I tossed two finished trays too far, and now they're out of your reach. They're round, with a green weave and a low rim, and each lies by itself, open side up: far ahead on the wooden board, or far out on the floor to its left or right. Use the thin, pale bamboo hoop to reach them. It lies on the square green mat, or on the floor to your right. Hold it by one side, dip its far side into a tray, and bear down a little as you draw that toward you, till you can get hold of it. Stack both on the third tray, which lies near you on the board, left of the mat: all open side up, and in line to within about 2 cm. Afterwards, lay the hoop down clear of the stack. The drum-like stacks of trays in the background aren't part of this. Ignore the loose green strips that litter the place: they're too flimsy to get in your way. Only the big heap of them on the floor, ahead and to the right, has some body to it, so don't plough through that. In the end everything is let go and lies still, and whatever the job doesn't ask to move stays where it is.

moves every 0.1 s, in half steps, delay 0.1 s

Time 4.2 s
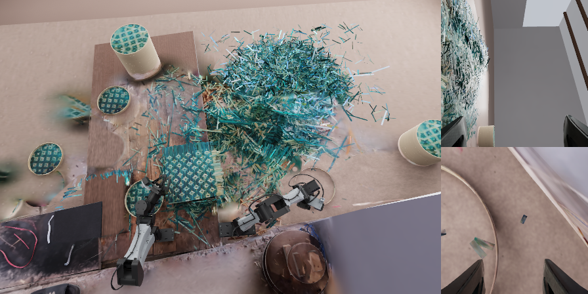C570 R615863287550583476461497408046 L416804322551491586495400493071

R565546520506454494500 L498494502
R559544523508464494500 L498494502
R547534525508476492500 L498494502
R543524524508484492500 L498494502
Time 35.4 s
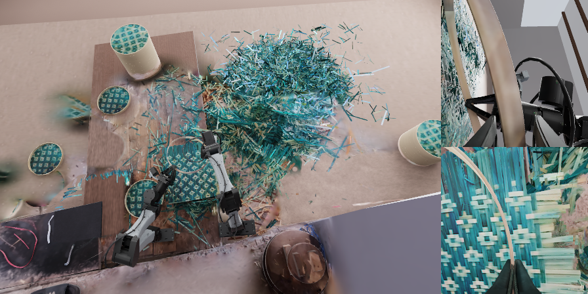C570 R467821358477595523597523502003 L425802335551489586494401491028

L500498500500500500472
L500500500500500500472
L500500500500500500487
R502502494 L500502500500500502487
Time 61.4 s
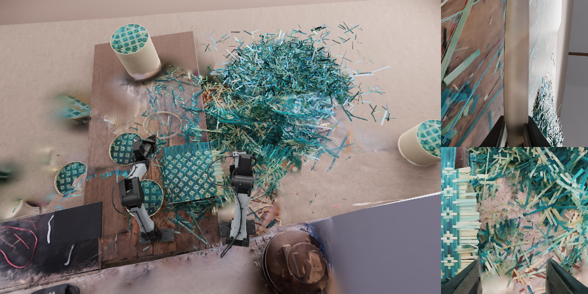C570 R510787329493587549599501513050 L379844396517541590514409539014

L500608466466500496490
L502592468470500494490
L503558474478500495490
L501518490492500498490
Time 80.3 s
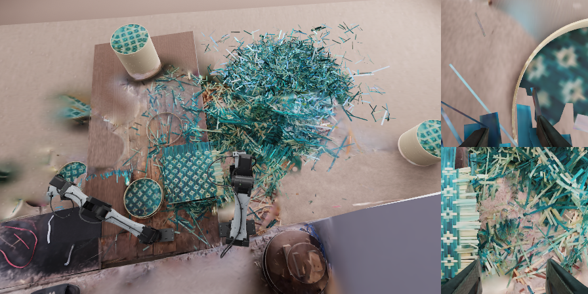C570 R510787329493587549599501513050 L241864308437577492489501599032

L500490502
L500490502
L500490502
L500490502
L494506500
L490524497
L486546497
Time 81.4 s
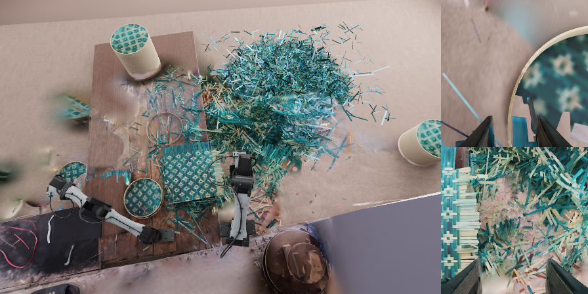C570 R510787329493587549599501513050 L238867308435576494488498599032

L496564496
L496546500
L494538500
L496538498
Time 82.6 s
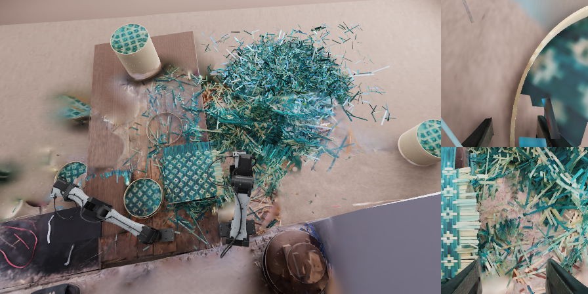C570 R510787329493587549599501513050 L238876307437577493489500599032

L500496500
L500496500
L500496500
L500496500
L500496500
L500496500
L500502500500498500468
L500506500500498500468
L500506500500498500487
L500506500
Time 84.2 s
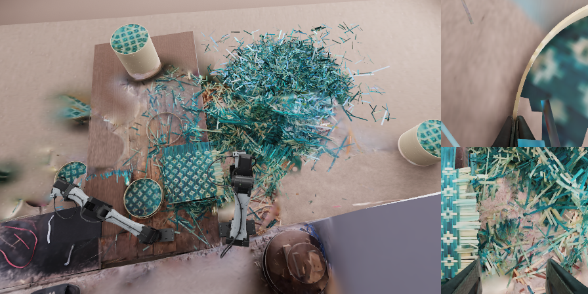C570 R510787329493587549599501513050 L237876307436577493489500599003

L502506498
L502506498
L502504498
L502506498
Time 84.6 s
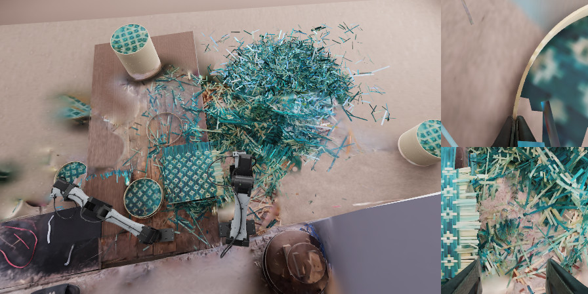C570 R510787329493587549599501513050 L237876307436577493489500599003

L502506498
L502504498
L502504498
L502484498
L504462498
L504428498
L504394498
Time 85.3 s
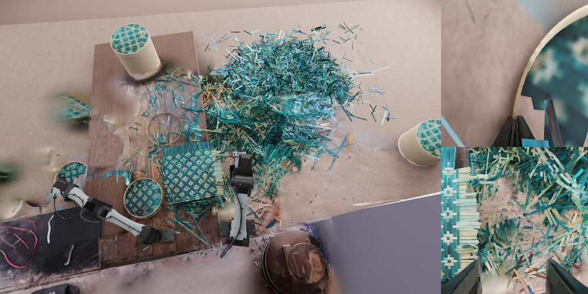C570 R510787329493587549599501513050 L238875307437578492488500599003

L504362498
L502336500502502506498
L508322498504502508498
L516316497505502510498
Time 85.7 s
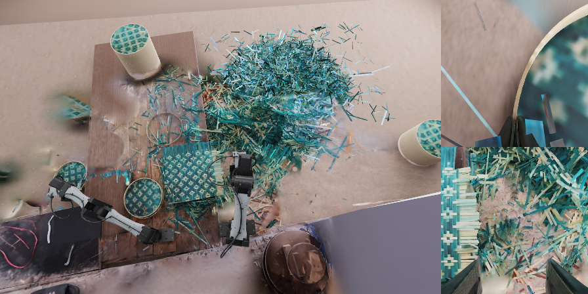C570 R510787329493587549599501513050 L239867306440579491488503599003

L533326490503502510498
L545342486504502508498
L565366477504504506498
L575380478504504506498
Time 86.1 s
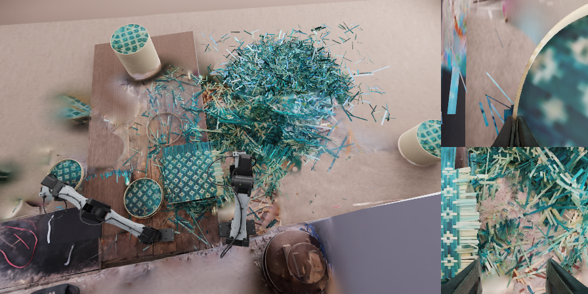C570 R510787329493587549599501513050 L244848303439579490487503599003

L589394481504514504498
L589394491506524508498
L598402505506544504498
L607412518506562500498
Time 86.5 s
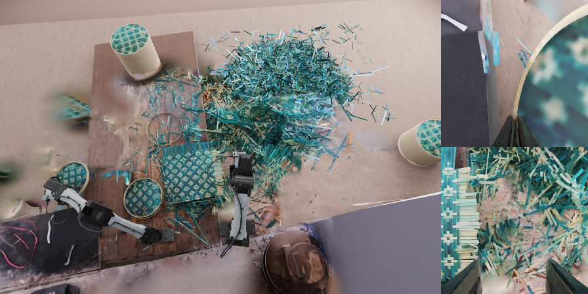C570 R510787329493587549599501513050 L259840297444582490491506599003

L617424530506582496498
L628436537504594494498
L640448540506604494498
L648454538508608496498
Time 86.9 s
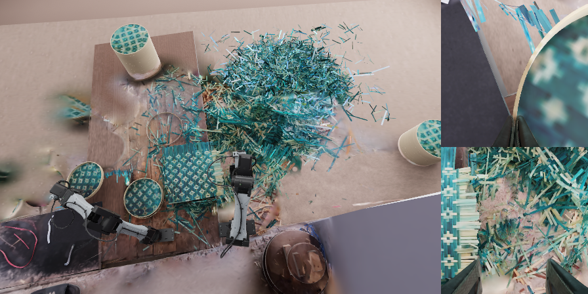C570 R510787329493587549599501513050 L278834296450586507524506597003

L658462537514612501498
L664464535518614505498
L673470531522614509498
L675474529527614513498
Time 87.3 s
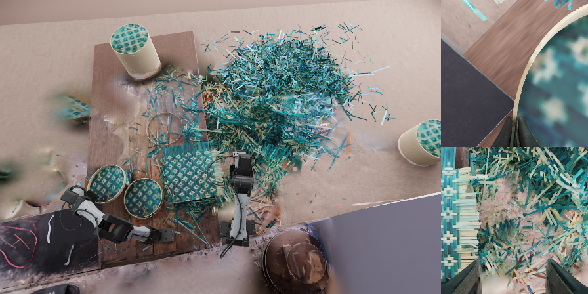C570 R510787329493587549599501513050 L305833298467589533571500571003

L669486525531608518498
L663496525533602520498
L633510523533586520498
L607518524531572518498
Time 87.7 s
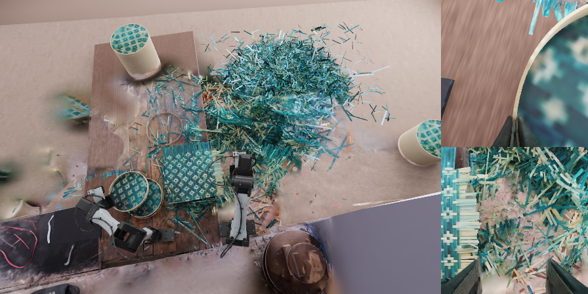C570 R510787329493587549599501513050 L327836298483585550593497537003

L567522526527550515498
L539522524525536515498
L519502523521524513498
L511488523519518511498
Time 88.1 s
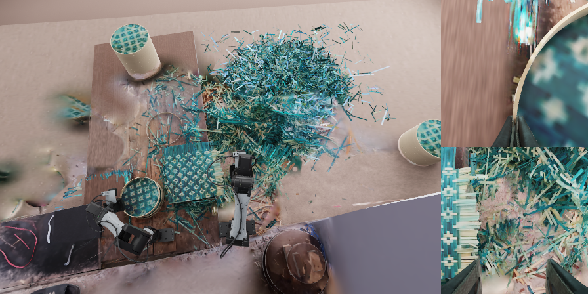C570 R510787329493587549599501513050 L337844299492582557599498517003

L509478521518514509498
L511482517516512505498
L515484515514510503498
L515484513514510503498
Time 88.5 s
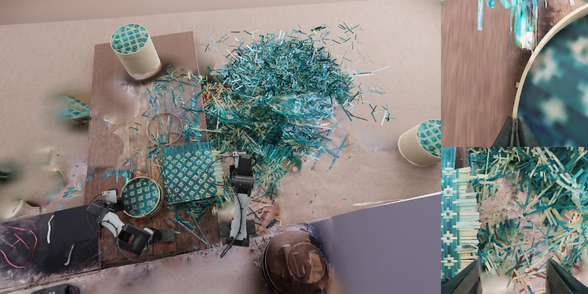C570 R510787329493587549599501513050 L336843300491580560599501514003

L515486511512508501498
L512486509510506503498
L506490506506504502498
L504496502
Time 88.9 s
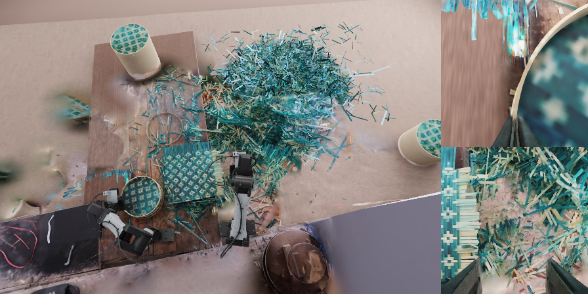C570 R510787329493587549599501513050 L338842301492576564599501511003

hold
hold
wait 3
L498510498
L496520496
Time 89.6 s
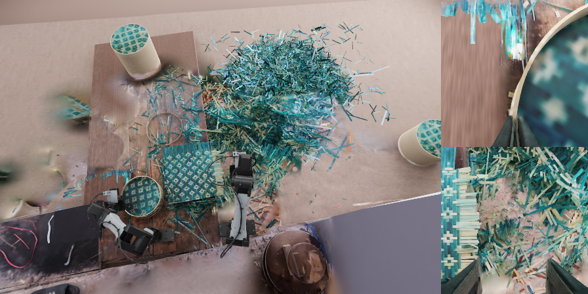C570 R510787329493587549599501513050 L338842302493576565599501510003

L496532496
L494540496
L492540498
L490536497
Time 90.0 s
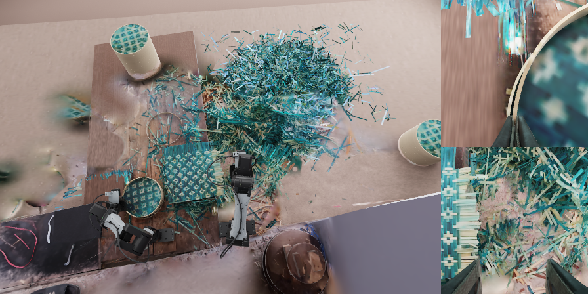C570 R510787329493587549599501513050 L339847301493576564599501510003

L490520501
L490510501
L492506502
L496506500
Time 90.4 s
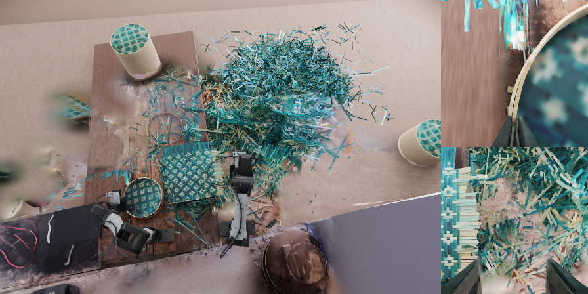C570 R510787329493587549599501513050 L338848301492576565599502510003

L498508498
L498508498
L500508498
L500504498
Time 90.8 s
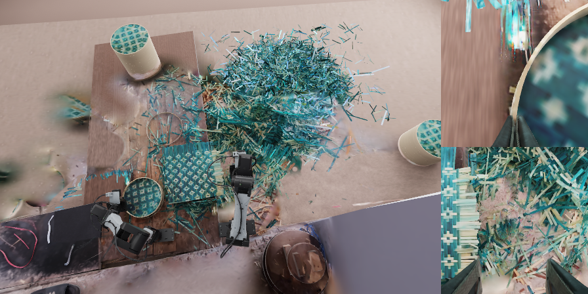C570 R510787329493587549599501513050 L338849301492576564599502510003

hold
hold
hold
L500500500502500498528
L500500500502500498528
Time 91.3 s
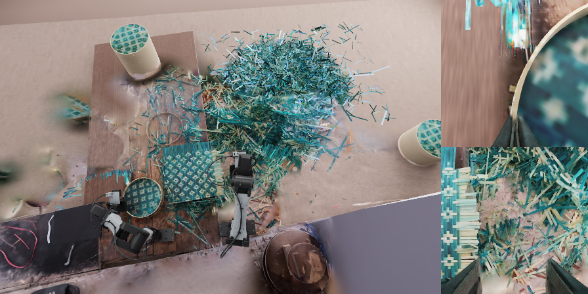C570 R510787329493587549599501513050 L338849301492576564599501510007

L500500500500500498520
hold
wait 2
L500484496
L503468490
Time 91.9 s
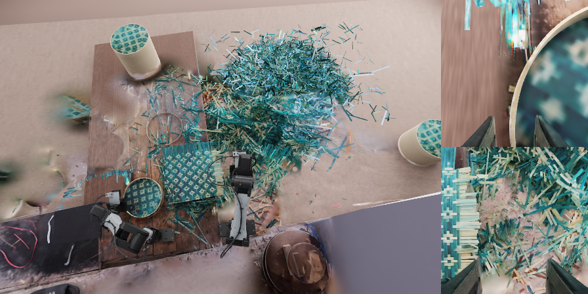C570 R510787329493587549599501513050 L338849300493576565599500510030

L501440484
L499412478502500506500
L503390478507502514500
L513382477509502521500
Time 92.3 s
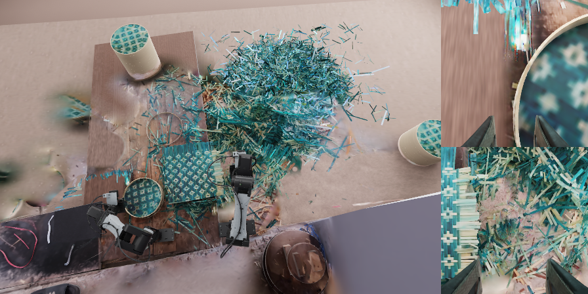C570 R510787329493587549599501513050 L337841298491576565599502511030

L521390481511504525500
L523398487510504529500
L516434493507502518500
L510466497503500510500
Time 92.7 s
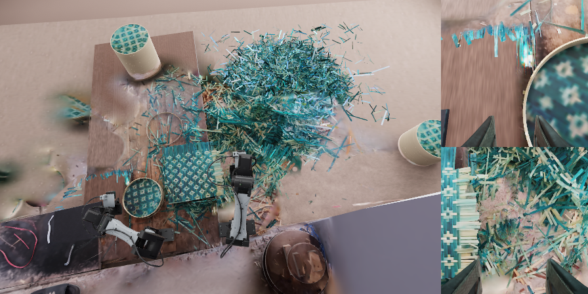C570 R510787329493587549599501513050 L339824296481569569598516511030

L502486498
L500492500
L498490500
L498490500
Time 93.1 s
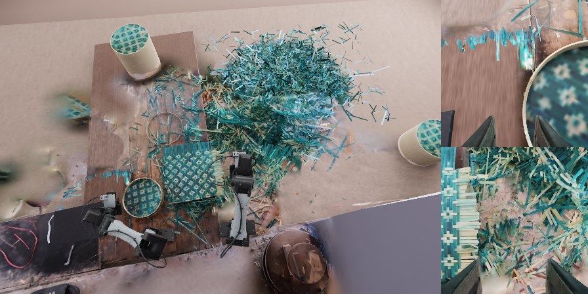C570 R510787329493587549599501513050 L339822296480569570598517511030

L498490498
L498490500
L498490500
L498494500
hold
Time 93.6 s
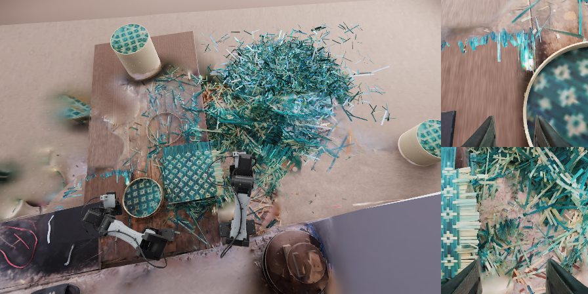C570 R510787329493587549599501513050 L339821296479568570598518511030

hold
hold
hold
hold
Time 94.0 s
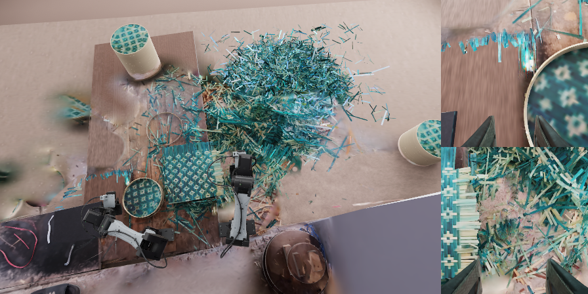C570 R510787329493587549599501513050 L339821296479568570598519511030

hold
hold
hold
hold
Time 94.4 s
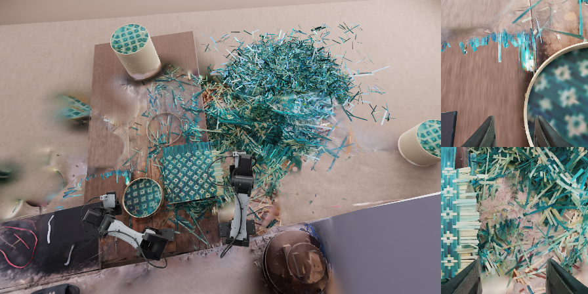C570 R510787329493587549599501513050 L339821296479568570598519511030

hold
hold
hold
hold
